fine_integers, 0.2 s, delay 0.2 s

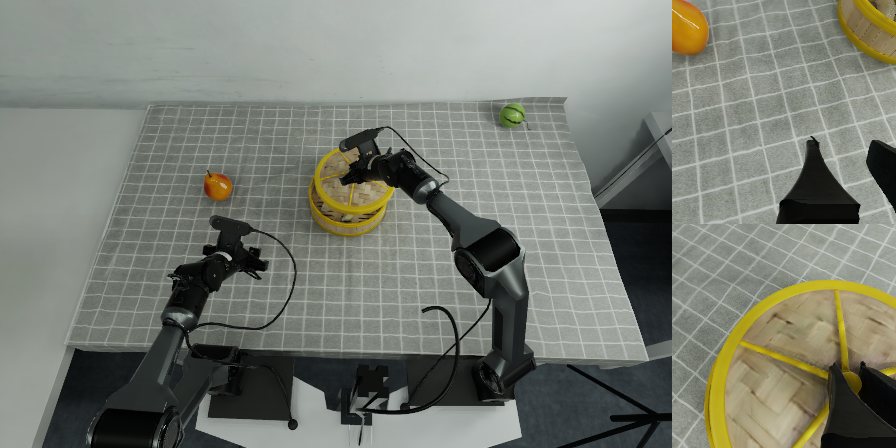R 475 7 141, 53 36 -77, 54 -84 -1, 15. L 245 258 133, 59 -16 -79, -26 -97 0, 38. Camera -114 32 942, 47 2 -88, 3 -100 -1
47500,728,14143,-26645,-7816,-9555,1452,24502,25764,13268,28721,-3840,9806,3827

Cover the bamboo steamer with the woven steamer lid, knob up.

46121,2062,13749,-26345,-8171,-9720,0,24485,25741,13260,28726,-3858,9776,3862
